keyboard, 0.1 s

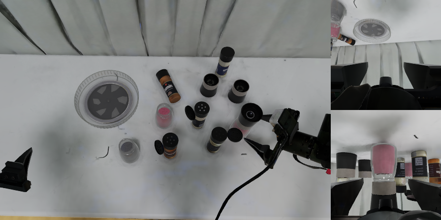R 242 645 254, -74 44 52, -58 -1 -82, 81. L -302 475 143, 14 58 80, -98 0 18, 68. Camera 719, -1 90 44, 100 1 0

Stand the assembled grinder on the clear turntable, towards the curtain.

R> a6 f4 w4 L> z2
